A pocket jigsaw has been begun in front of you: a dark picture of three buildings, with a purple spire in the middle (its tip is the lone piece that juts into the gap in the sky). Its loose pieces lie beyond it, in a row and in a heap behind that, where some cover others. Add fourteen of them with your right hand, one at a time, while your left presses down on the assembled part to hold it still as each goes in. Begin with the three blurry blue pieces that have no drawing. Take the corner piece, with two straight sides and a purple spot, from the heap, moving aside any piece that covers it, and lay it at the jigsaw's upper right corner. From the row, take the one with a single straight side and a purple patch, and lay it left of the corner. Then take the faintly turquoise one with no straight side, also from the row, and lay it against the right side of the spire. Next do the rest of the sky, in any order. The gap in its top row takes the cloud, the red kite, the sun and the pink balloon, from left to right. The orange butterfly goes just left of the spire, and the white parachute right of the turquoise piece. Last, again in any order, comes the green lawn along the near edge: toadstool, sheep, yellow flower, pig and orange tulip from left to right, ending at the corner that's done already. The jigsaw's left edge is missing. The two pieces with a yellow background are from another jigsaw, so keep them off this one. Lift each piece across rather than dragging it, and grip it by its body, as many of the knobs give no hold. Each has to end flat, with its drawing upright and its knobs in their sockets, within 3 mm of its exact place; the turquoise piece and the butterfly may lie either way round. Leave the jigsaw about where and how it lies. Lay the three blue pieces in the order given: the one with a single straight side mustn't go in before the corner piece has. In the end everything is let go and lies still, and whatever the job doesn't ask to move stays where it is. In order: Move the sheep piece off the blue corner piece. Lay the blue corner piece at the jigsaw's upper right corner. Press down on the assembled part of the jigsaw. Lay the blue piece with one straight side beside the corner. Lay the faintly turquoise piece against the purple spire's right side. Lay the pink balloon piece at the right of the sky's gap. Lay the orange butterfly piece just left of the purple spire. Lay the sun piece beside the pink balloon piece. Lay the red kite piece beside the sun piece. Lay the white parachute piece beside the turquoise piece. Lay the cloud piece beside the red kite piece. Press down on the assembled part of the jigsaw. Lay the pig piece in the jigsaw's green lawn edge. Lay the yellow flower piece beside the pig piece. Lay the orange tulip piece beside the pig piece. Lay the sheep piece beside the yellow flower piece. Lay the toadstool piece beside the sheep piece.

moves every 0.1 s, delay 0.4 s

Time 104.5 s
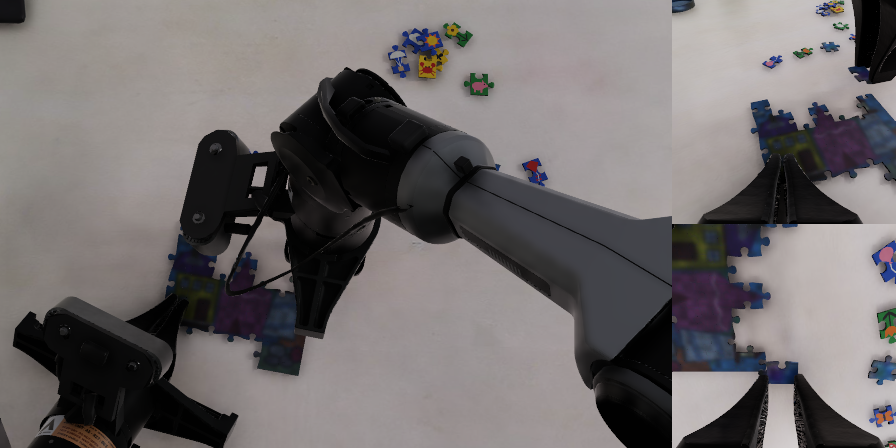C571 R508705311500600500519500598015 L481707301537551578590501456002

hold
L499502499
L499502499
hold
hold
L499502499
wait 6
L499502500
hold
L499502500
L499503500
L499503500
L499503500
L499503500
L499503500
L499503500
L499503499
L499503499
L499503499
L499503499
L499503499
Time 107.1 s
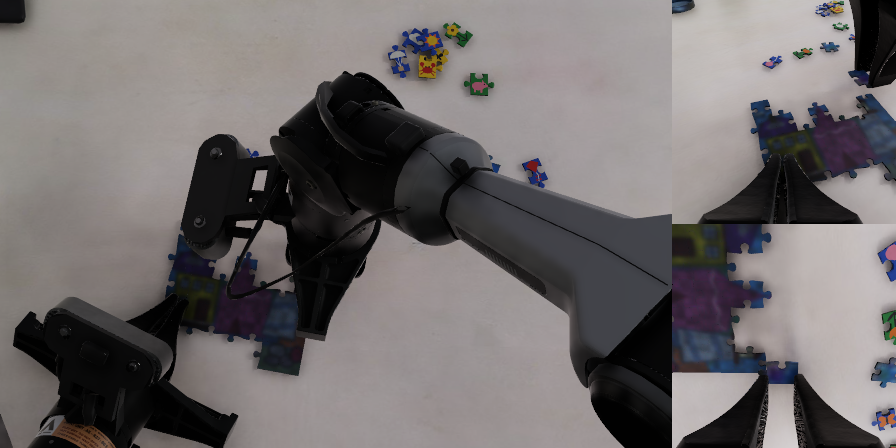C571 R508706311501600500518500598015 L481707301537550578590502456002

L499503499
L499503499
L499503499
L499503499
L499503499
L499503499
L500503499
L499503499
L499503499
L499503499
L499502499
L499502499
L499502499
L499502499
hold
R500501500
R500502500
R499503500
R499504500
R498504500
R498504500
R498503500
R498502500
R498501499
R498501499500500500500
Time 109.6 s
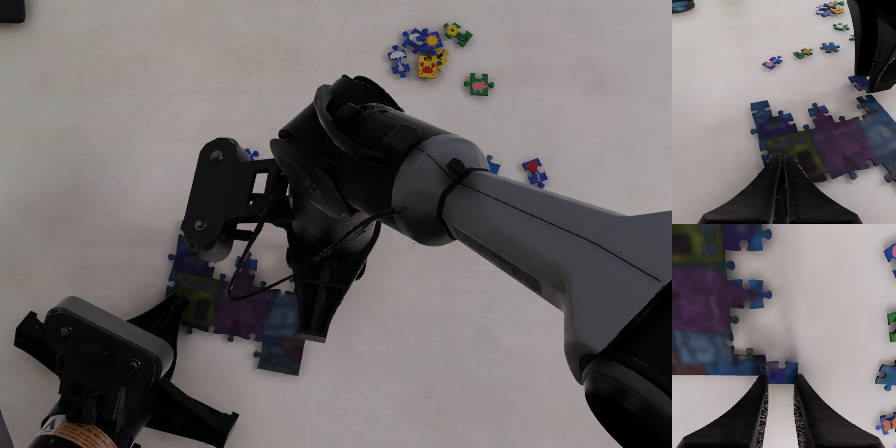C571 R508707311501600500518500598015 L481707301537550578590501456002

R498500500
hold
hold
hold
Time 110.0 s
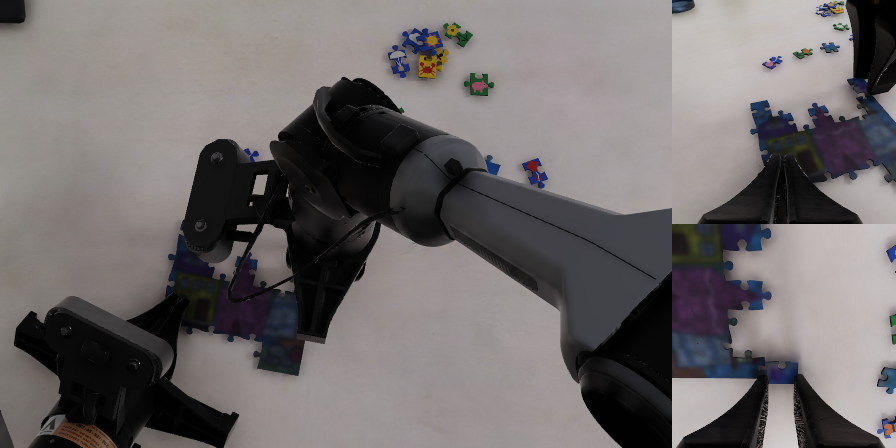C571 R508708311501600500518500598015 L481707301537550578590501456002

hold
hold
R499498501
R499498501
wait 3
R500499500500500500514
R500500500500500500506
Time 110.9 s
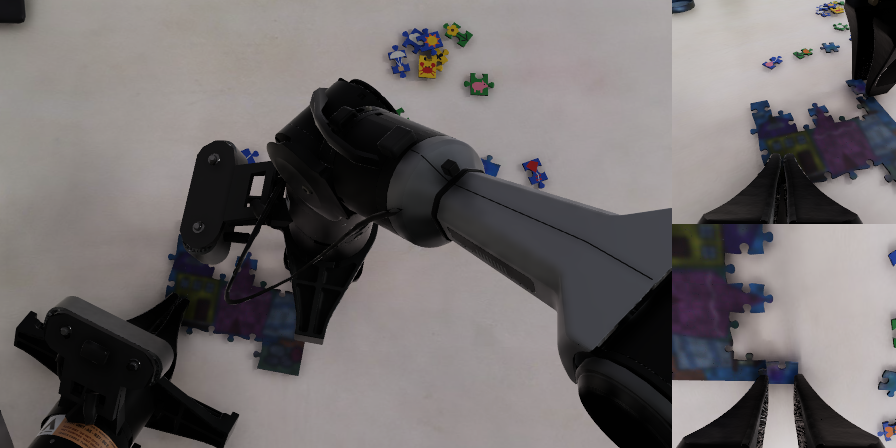C571 R508708311501600500517500598015 L481707301537550578590501456002

hold
hold
hold
hold
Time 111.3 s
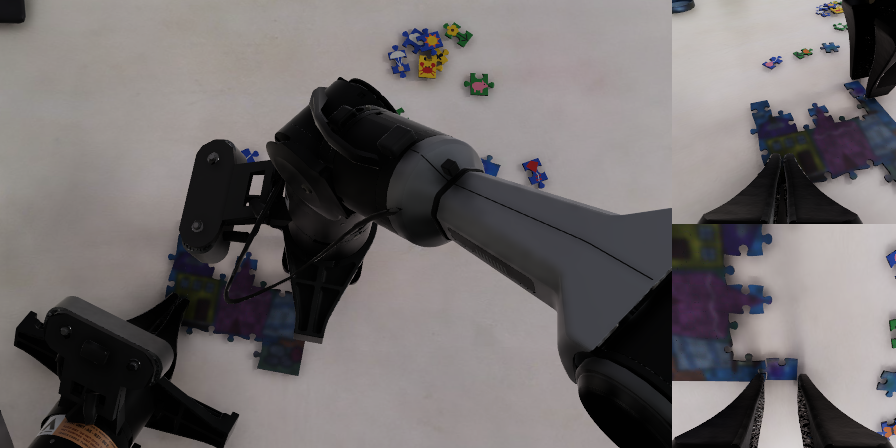C571 R508708311501600500517500598022 L481707301537550578590501456002

hold
R500497500
R500495499
R500489500
R500484499
R505480502500508500500
R510478505500516501500
R523482512500521501500
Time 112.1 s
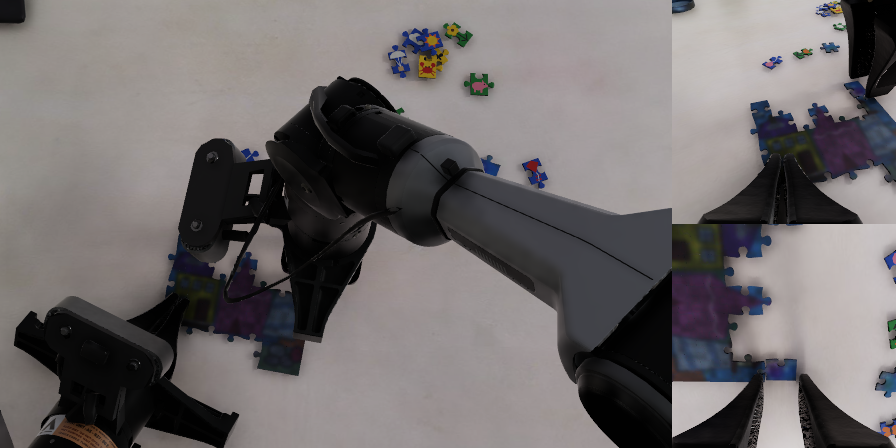C571 R507708311501600500517500598022 L481707301537550578590501456002

R533487518500524501500
R528492514500517501500
R530497513499517500509
R534501513499519500509
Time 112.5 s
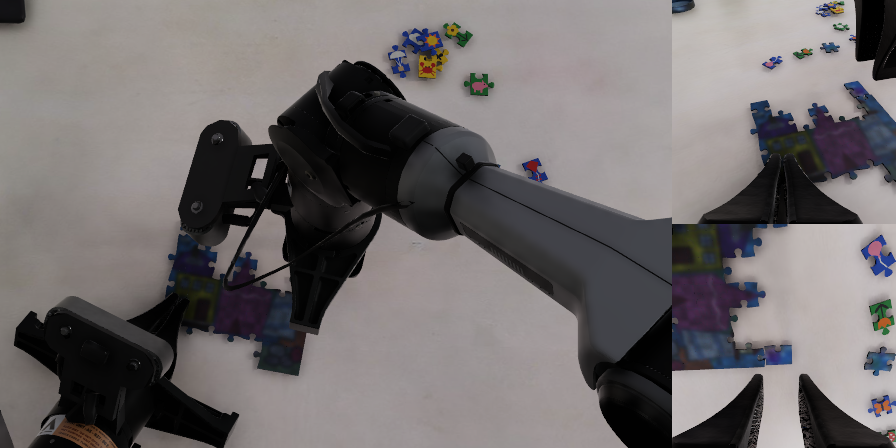C571 R509703312501600500526500596022 L481707301537550578590501456002

R528501510499516500500
R531502511499517501500
R533502514499518501500
R527501511500515501500
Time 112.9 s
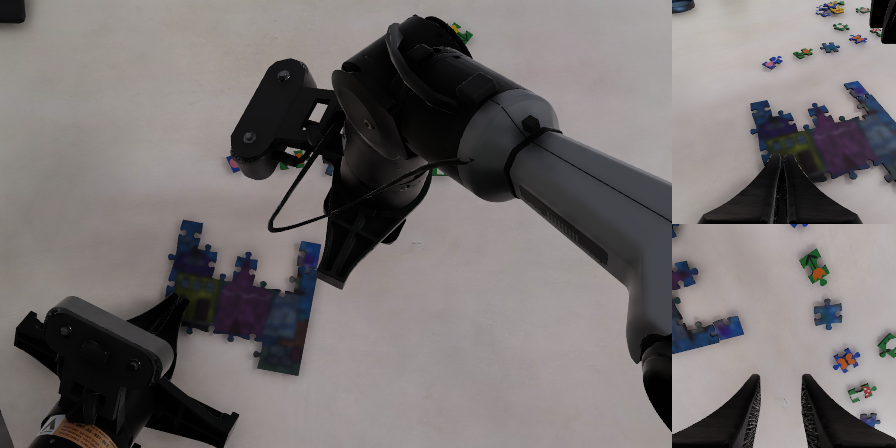C571 R517700318500600501546499589027 L481707301537550578590501456002

R525501511500515501500
R523502510500515501500
R523502511500515501500
R519503508500512501500
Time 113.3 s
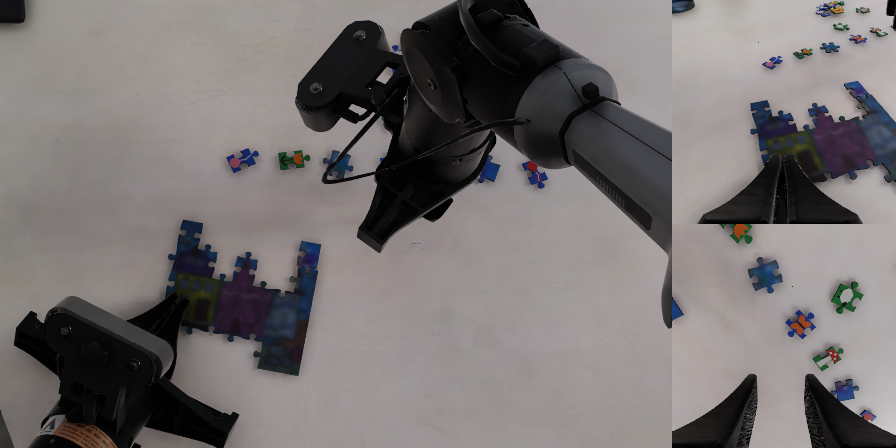C571 R527701323501600500561500579030 L481707301537550578590501456002

R514506507500513501494
R511508506500514501494
R510509505500515502500
R508508503500512501500
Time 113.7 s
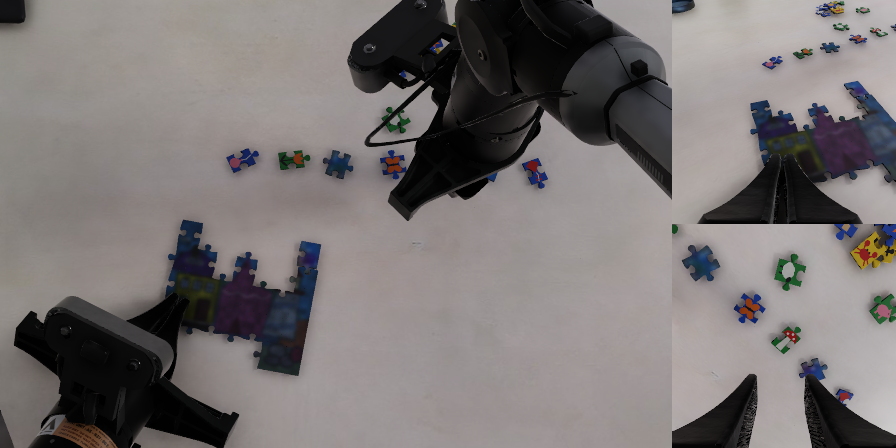C571 R534701327501600500573500569030 L481707301537550578590501456002

R505506501499531502500
R504505499498551502500
R503504499498567503500
R503503499498572503500
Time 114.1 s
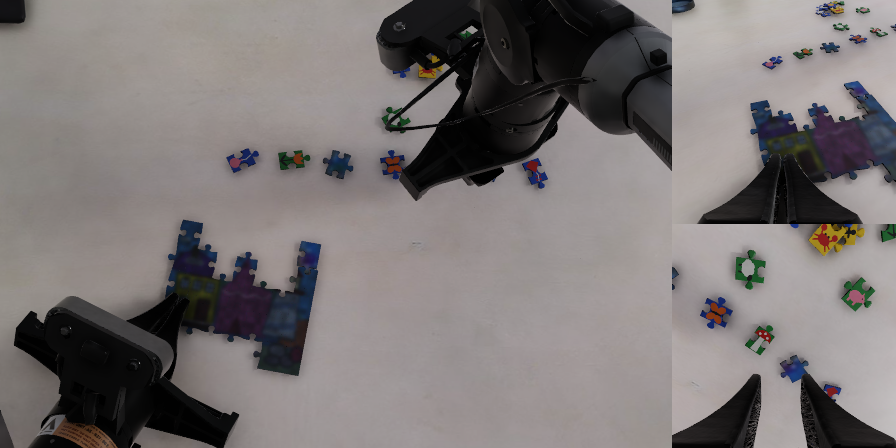C571 R537702329500600501581500559025 L481707301537550578590501456002

R503505499498553502500
R503507499498534500500
R503510500498520500500
R503510500498515499500
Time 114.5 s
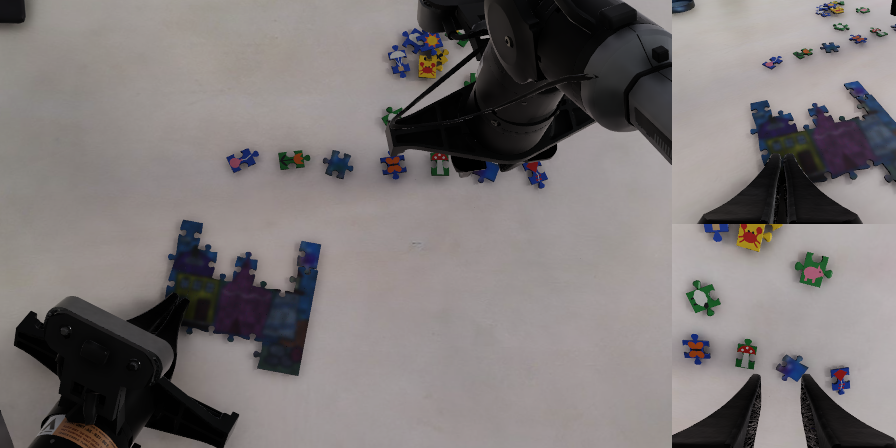C571 R538703330499600501600501508025 L481707301537550578590501456002

R502506500499509499500
R502503501500505500500
R501501501
hold
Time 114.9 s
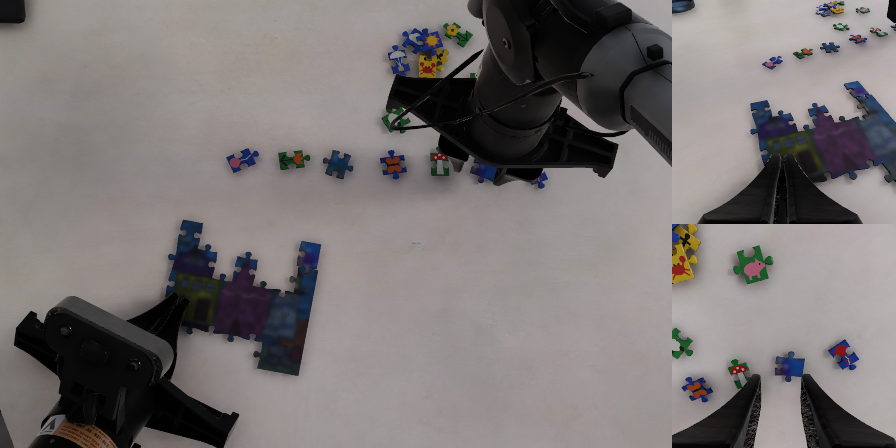C571 R538705329499600499595500468025 L481707301537550578590501456002

R501501501
hold
hold
hold
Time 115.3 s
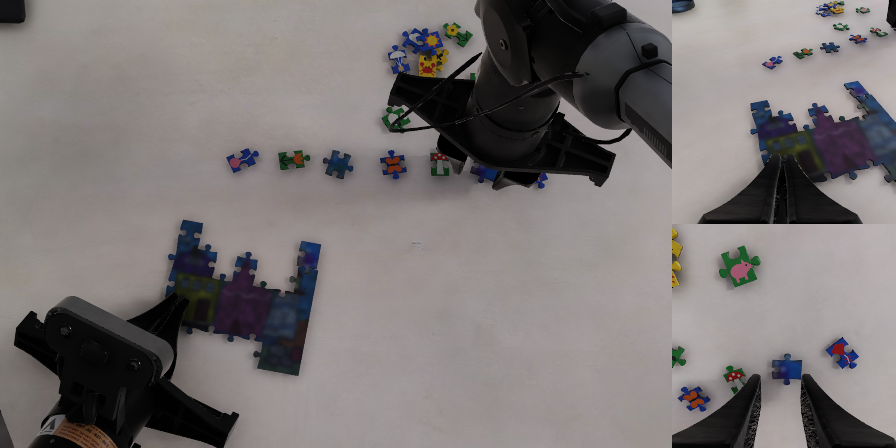C571 R538706329500600499593499463025 L481707301537550578590501456002

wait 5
R502503500
R503506500
R503508500
R503510499
R502508499
R501505499
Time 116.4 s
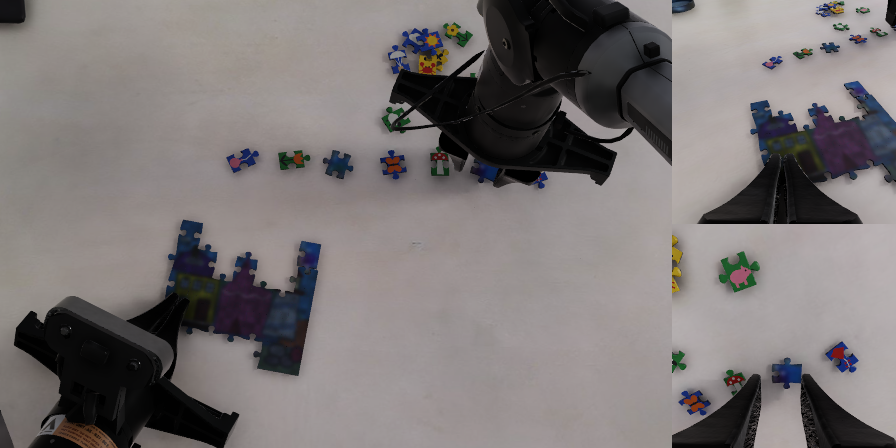C571 R539707330500600499593500462025 L481707301537550578590501456002

R500502498
R500501498
R500502498
R500501498
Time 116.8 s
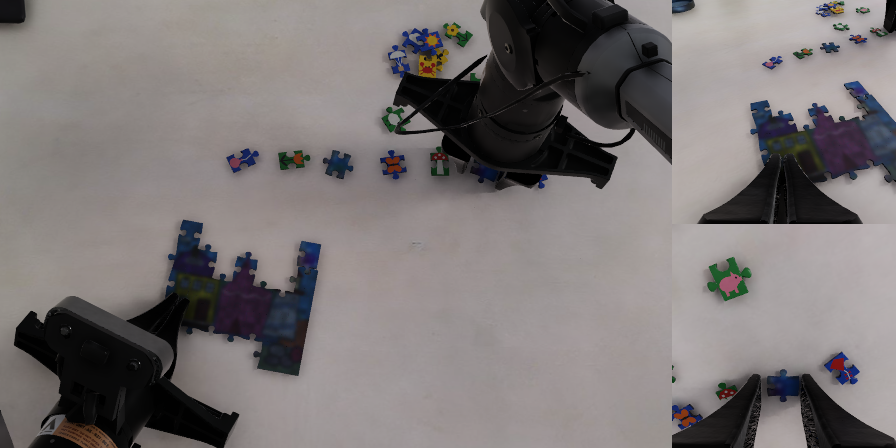C571 R539709330500600499592500461025 L481707301537550578590501456002

R500501498
R500501498
R500501498
R500501498
R500501498499499500486
R500501499499499500486
R500501499499500500493
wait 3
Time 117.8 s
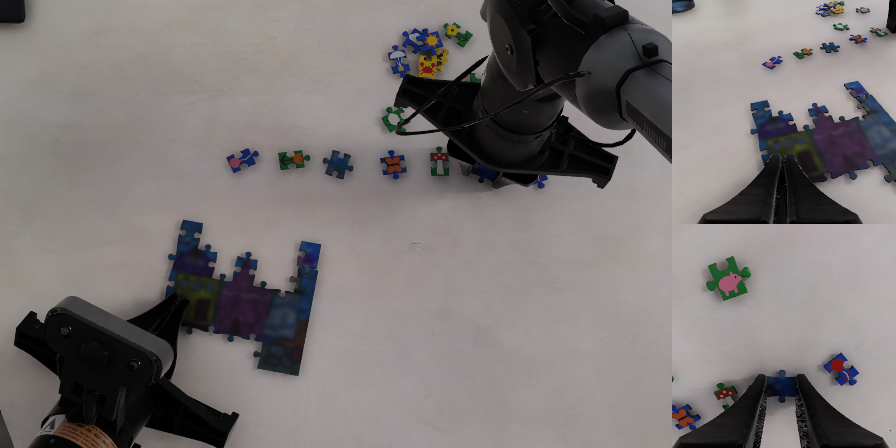C571 R540709330500600499593500462016 L481707301537550578590501456002

R500498499500500499506
R500496500
R500490500
R499484501
R499485501500476500500
R498486503502453500500
R497487505503435500500
R497488506503430500500
R491483503503444501500
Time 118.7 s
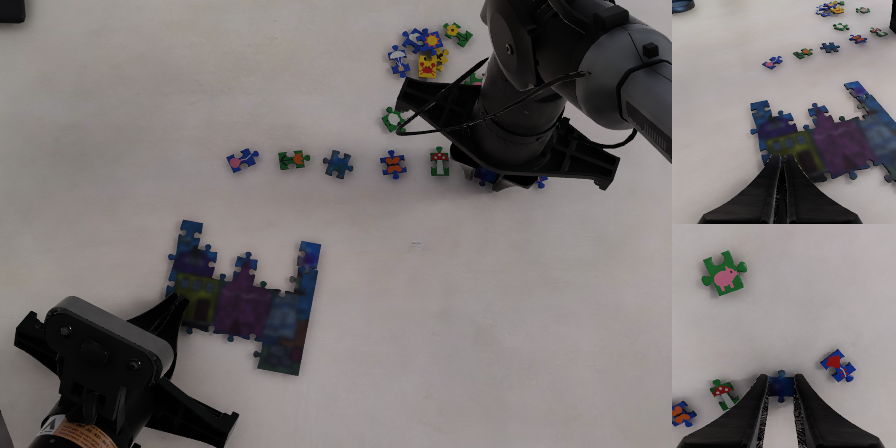C571 R540709329501600498594499465015 L481707301537550578590501456002

R485477501502459502500
R473477495502472502500
R462478491503477502500
R465482492503482502500
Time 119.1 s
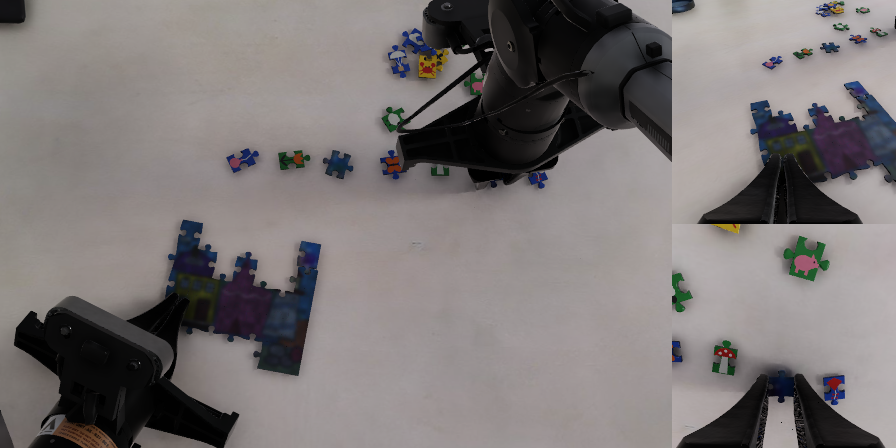C571 R540708329502600497595500530015 L481707301537550578590501456002

R463485491503483502500
R461487490503483502500
R466488492503485502500
R463489491503484501500
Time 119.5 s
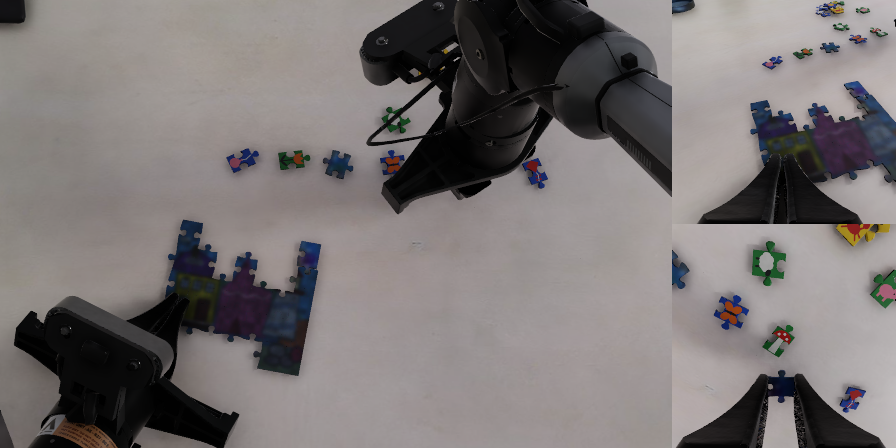C571 R533705325502600496580501560015 L481707301537550578590501456002

R461490490503483501500
R466491492503485501500
R467493490502485501500
R470494491502486500500
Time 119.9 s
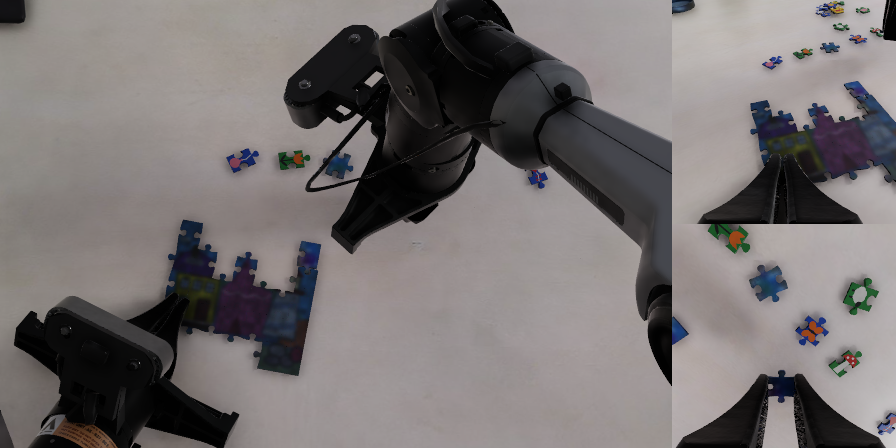C571 R522704321501600497567501574015 L481707301537550578590501456002

R471494492502487500500
R476494494502489500500
R481496497502487500500
R485498499502486500500
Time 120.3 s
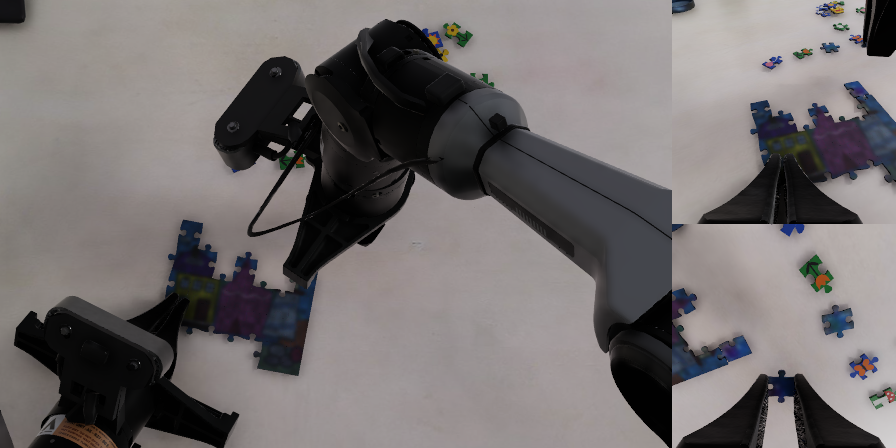C571 R512703316501600498554501584015 L481707301537550578590501456002

R487499500502486500500
R489497501502488501500
R492498502502488501500
R493499504503487501500
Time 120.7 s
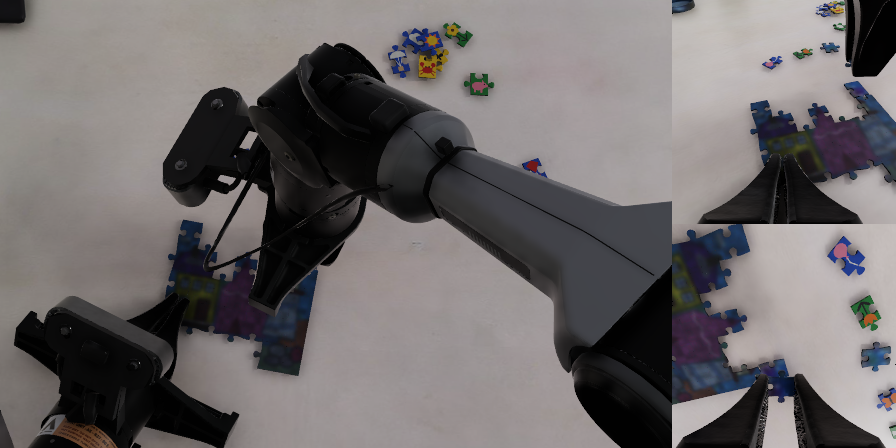C571 R505704313501600498543501590015 L481707301537550578590501456002

R494501504503487501500
R494502504503487501500
R495500504503491501500
R496498503502494501500
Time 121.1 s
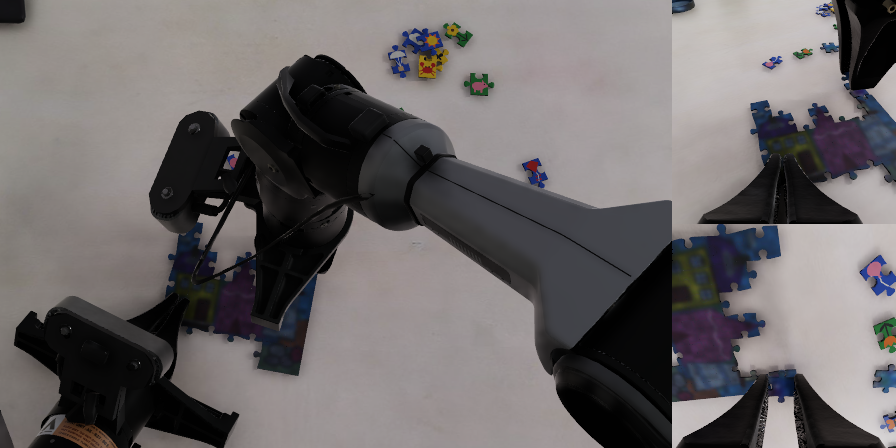C571 R503705311503600497531502595015 L481707301537550578590501456002

R497497503502497501500
R497496503502498501500
R497496503
R497496503
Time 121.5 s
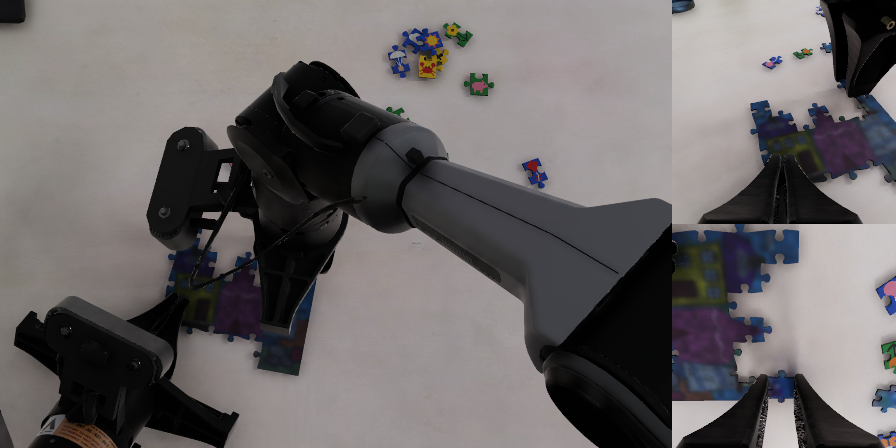C571 R503707312502600498520501598015 L481707301537550578590501456002

R498496503
R498496502
R498496502
R498497501
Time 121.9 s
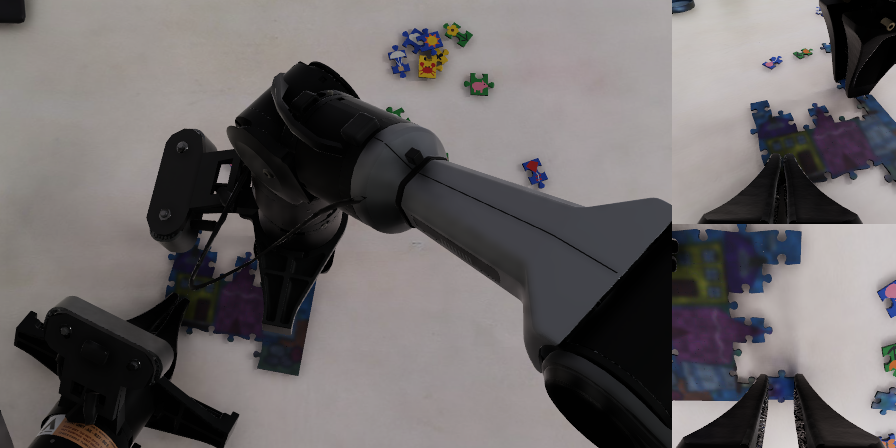C571 R503707312502600498519501598015 L481707301537550578590501456002

R499497501
R499497501
R499498501
hold
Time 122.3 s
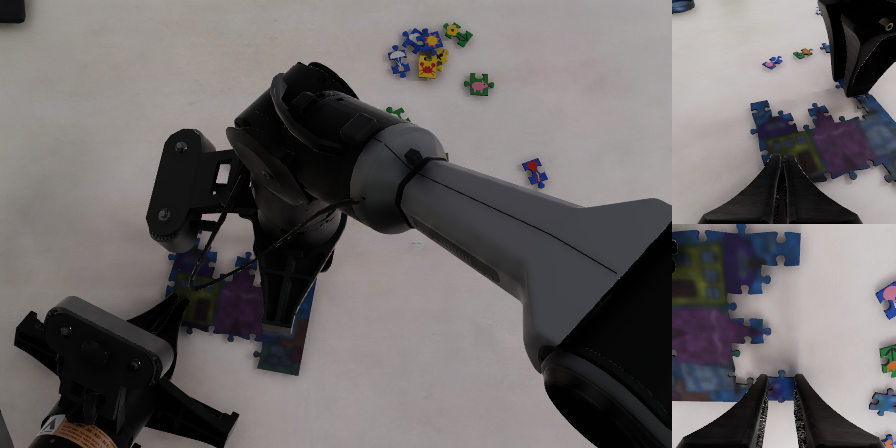C571 R502707312502600499518501598015 L481707301537550578590501456002

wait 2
R499500500
R499501500
R498502500
R498503500
R498504499
R498505499500499500500
R499505499
R500506499
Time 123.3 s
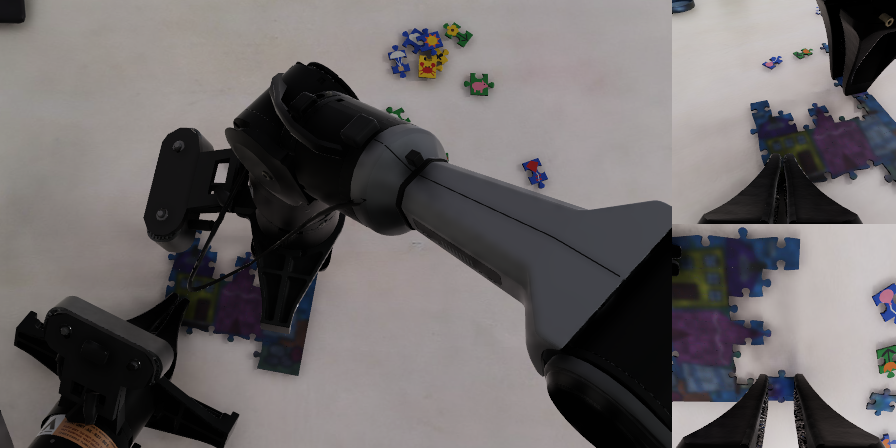C571 R502707312501600500518500598015 L481707301537550578590501456002

R501506499
R501506498
R501506498
R501506498
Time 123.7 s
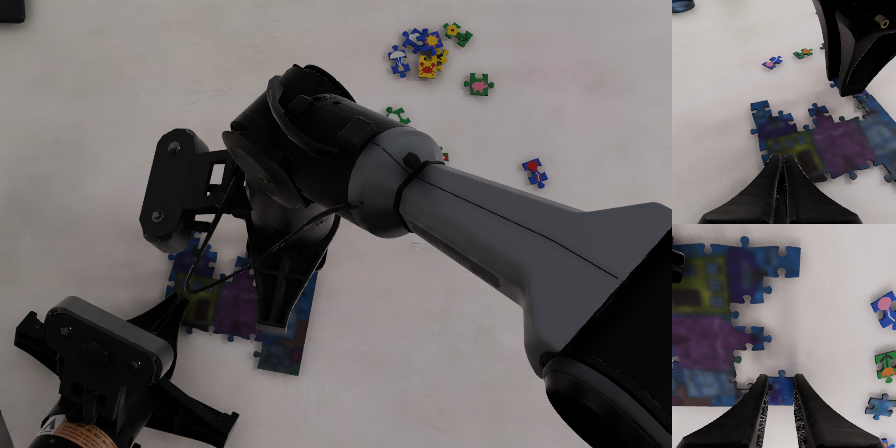C571 R501707312500600501517499599015 L481707301537550578590501456002

R502505498
R501503499
R501502499
hold
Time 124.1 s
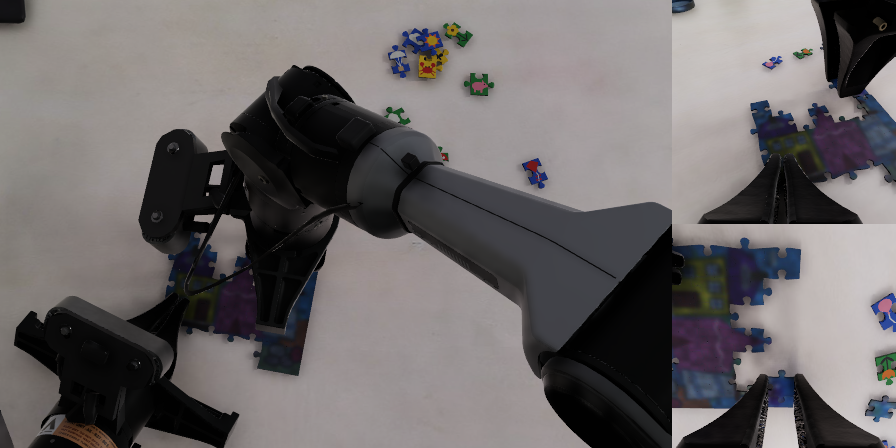C571 R501707312501600500517499599015 L481707301537550578590501456002

hold
hold
hold
R501501499
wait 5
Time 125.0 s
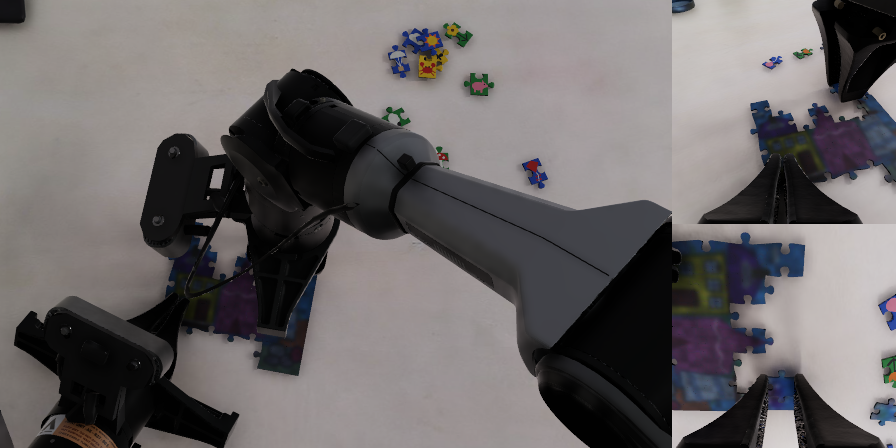C571 R501708312501600500517500599015 L481707301537550578590501456002

hold
hold
hold
R500500500500500500514
R500500500500500500506
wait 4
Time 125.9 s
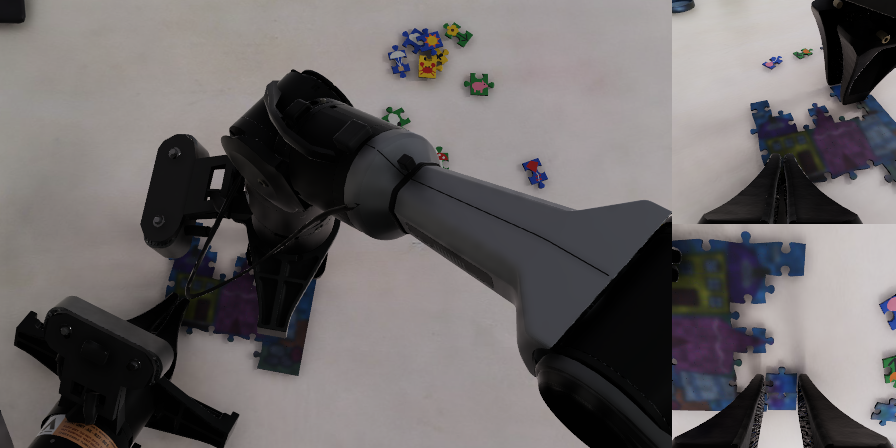C571 R501708312501600500517500599022 L481707301537550578590501456002

hold
R500498500
R500495500
R500489500
R500484500
R503479508500502500500
R507477516501504501500
R514482528501505501500
R518487534501505501500
